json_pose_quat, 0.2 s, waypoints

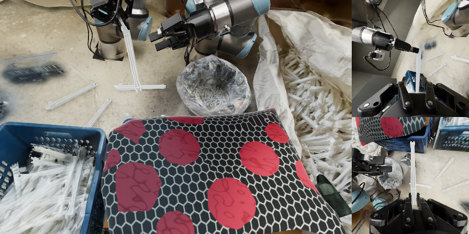R 317 -57 392, -16 28 -95, 24 -92 -32, 17. L 387 55 401, 29 -89 -35, -42 21 -88, 53. Camera 924 147 842, -55 -1 -84, -11 99 6
{"right": {"position": [0.317, -0.057, 0.392], "rotation": [0.153, -0.977, -0.134, 0.059], "gripper": 0.017}, "left": {"position": [0.387, 0.055, 0.401], "rotation": [0.006, 0.264, -0.779, 0.569], "gripper": 0.053}}

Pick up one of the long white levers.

{"right": {"position": [0.310, 0.006, 0.439], "rotation": [0.171, -0.969, -0.163, 0.078], "gripper": 0.000}}
